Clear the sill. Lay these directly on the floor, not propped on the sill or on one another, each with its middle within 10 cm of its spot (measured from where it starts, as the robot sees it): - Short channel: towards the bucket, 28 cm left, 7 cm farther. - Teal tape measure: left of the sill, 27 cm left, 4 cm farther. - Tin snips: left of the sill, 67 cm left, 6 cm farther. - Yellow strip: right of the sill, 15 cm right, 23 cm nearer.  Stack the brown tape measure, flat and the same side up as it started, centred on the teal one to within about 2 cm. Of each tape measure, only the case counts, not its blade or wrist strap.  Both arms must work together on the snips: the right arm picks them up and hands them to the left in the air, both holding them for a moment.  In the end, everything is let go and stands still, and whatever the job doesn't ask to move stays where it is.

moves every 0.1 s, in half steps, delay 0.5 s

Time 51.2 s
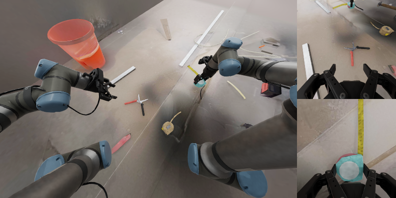C564 R597649357500600500594500533078 L441628321555582516529500404087

hold
R473502512
R404510539500494500490
R309524562500488500490
R228538567498484499490
R197546544498484499490
R301532520500490500490
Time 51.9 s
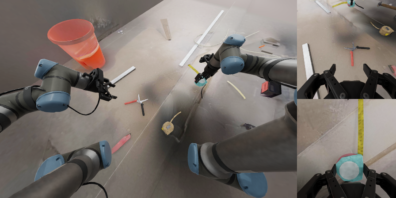C564 R597646357500600500594500533078 L441628321555582516529500404087

R334528499500492500490
R386520496500494500490
R402516494
R477508497
hold
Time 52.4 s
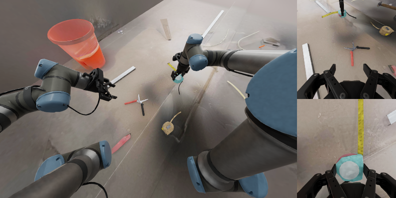C564 R549652368500600500591500542078 L441628321555582516529500404087

hold
hold
R500514500
R500524500
R500522500
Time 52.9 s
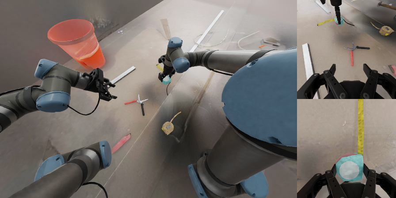C564 R530655368500600500589500545078 L441628321555582516529500404087

R501522498
R501522498
R501524498
R500520500
R500518500
R500514500
R501508498500500500514
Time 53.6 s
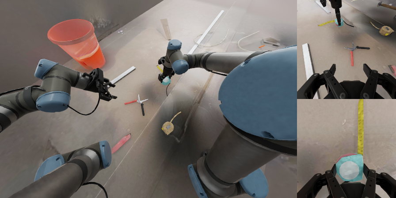C564 R530659368500600500589500545078 L441628321555582516529500404087

R501504498500500500509
R501502498500500500509
R500500500500500500507
hold
hold
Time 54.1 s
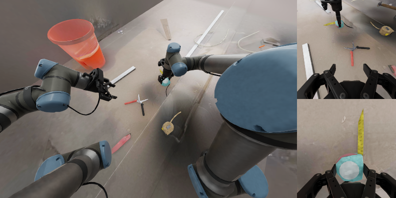C564 R530662368500600500589500545078 L441628321555582516529500404087

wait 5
R500490500
R500482500
R499472502
R499470502
R499470502
R499470502
R499480502
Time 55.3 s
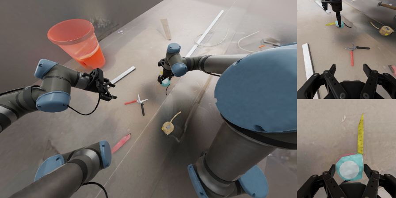C564 R530662368500600500589500545087 L441628321555582516529500404087

R499488502
hold
hold
hold
hold
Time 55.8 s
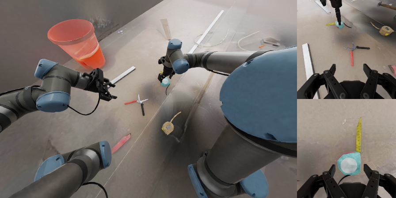C564 R530657368500600500589500545087 L441628321555582516529500404087

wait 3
R494494489
R483476453500498500500
R468452399500494500500
R457434344500490500500
R457428300500486500500
R464434268500484500500
R477448248500484500500
R493468242500484500500
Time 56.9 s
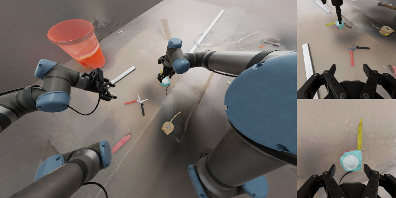C564 R528653363500600500589500545087 L441628321555582516529499404087

R509486251498484499500
R523506274498484499500
R529518310500488500500
R529524355500490500500
R520518410
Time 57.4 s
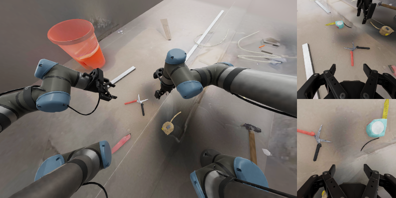C564 R520639315500600500584500555087 L441628321555582516529499404087

R509510460
R503504488
hold
hold
hold
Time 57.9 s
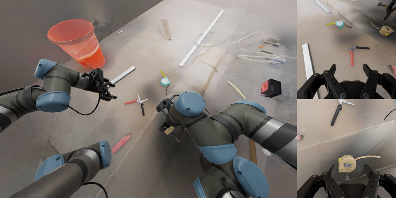C564 R525640271500600500578500563087 L441628321555582516529499404087

R503514499500504500500
R503526499500508500500
R502522501500508500500
R501522503500508500500
R501524503500508500500
R502522501500508500500
R502522501
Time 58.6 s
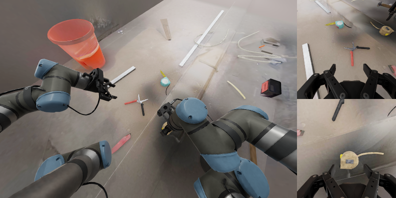C564 R526642268500600500578500563087 L441628321555582516529499404087

R502524501
R500522500
R500520500
R499520502
R500522500
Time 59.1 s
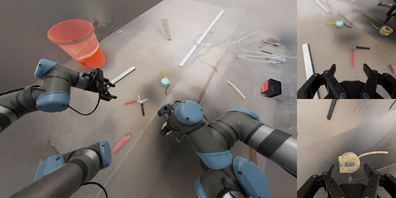C564 R526647268500600500582500558087 L441628321555582516529499404087

R499520502
R500518500
R500514500
R500506500500500500460
R500502500500500500460
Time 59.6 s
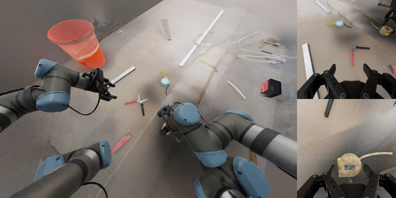C564 R527652268500600500582500558087 L441628321555582516529499404087

R500502500500500500460
R499500502500500500460
R499500502500500500460
R500500500500500500460
hold
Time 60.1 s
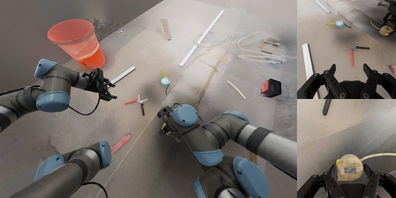C564 R527655268500600500582500558079 L441628321555582516529499404087

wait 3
R500490500
R500480500
R499472502
R498470504
R498470504
R498470504
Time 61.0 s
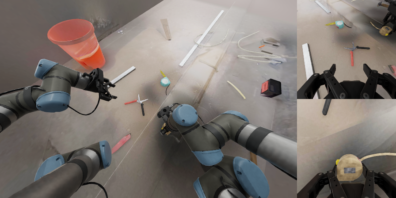C564 R527655268500600500582500558072 L441628321555582516529499404087

R498480504
R499490502
hold
hold
hold
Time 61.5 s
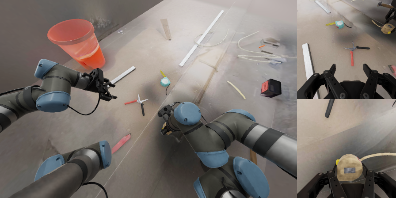C564 R527649268500600500582500558072 L441628321555582516529499404087

hold
R495496515
R489486554500504500490
R480474611500510500490
R477468667500516500490
R482472710500518500490
R494482742500520500490
R512498756500520500490
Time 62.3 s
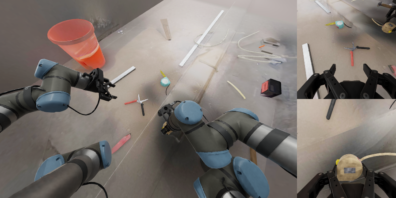C564 R526647270500600500582500558072 L441628321555582516529499404087

R530514756500520500490
R545528736500520500490
R551534703500518500490
R549534657500514500490
R535526599500508500490
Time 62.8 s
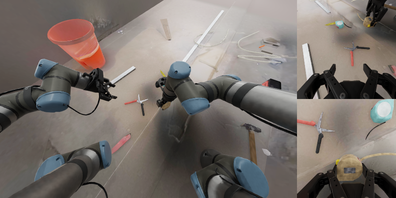C564 R523641312500600500588500547072 L441628321555582516529499404087

R516514542
R505506509
R500502500
hold
hold
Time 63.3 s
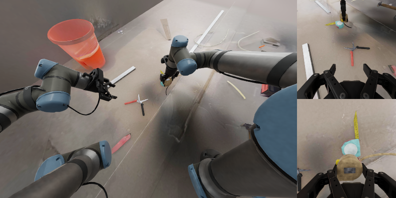C564 R532647358500600500594500534072 L441628321555582516529499404087

R495506511
R493510521
R490514528
R491514526
R493510516
R494510515
R494510515
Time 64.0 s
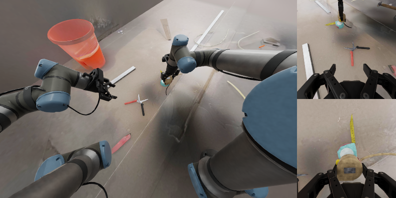C564 R533649362500600500594500533072 L441628321555582516529499404087

R494510515
R496510509
R498514504
R499512502500500500515
R500508500498500499516
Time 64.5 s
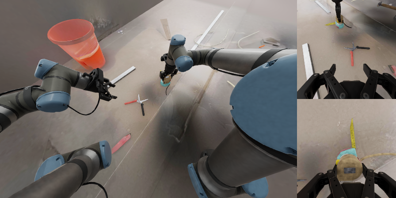C564 R532651367500600500594500533072 L441628321555582516529499404087

R500502500498500499515
R500502500500500500511
hold
hold
hold
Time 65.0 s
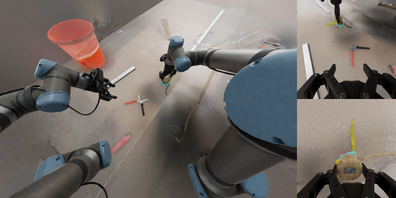C564 R531653369500600500594500533074 L441628321555582516529499404087

hold
hold
hold
hold
R500488500
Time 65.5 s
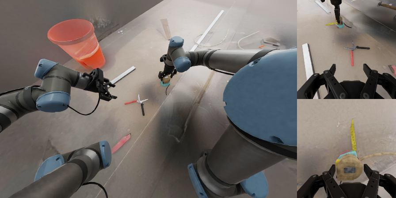C564 R531654368500600500594500533087 L441628321555582516529499404087

R500478500
R500470500
R499470502
R499470502
R499468502
R500480500
R500490500
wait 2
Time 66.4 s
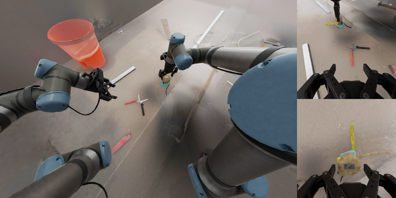C564 R531649368500600500594500533087 L441628321555582516529499404087

R523462493
R571378468
R614308439
R606322433
R557406460
R515476487
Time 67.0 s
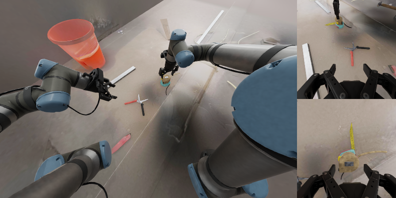C564 R531645368500600500594500533087 L441628321555582516529499404087

hold
hold
hold
hold
hold
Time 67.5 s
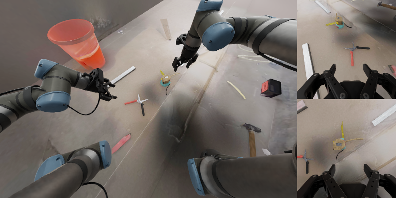C564 R549616358500600501594500533087 L441628321555582516529499404087

hold
hold
hold
hold
hold
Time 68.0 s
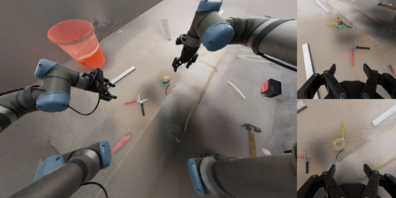C564 R548616358500600500594500533087 L441628321555582516529499404087

hold
hold
hold
hold
hold
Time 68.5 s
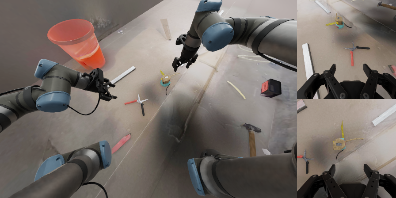C564 R548616358500600500594500533087 L441628321555582516529499404087

hold
hold
hold
hold
hold
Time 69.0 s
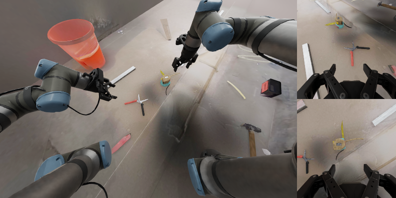C564 R548616358500600500594500533087 L441628321555582516529499404087

done
